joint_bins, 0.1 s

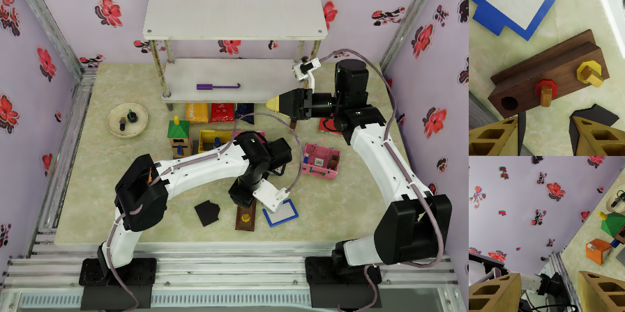R joints 9 81 68 -10 -75 33, 311 -96 346, 9 99 -10, 56 -13 -82, 40. L joints -63 118 101 -72 0 61, 185 -47 104, 0 0 -100, -84 54 0, 34. Camera -166 -4 952, 49 -1 -87, -1 -100 0

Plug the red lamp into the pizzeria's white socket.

128 128 128 128 128 128 109 128 128 123 133 128 133 92
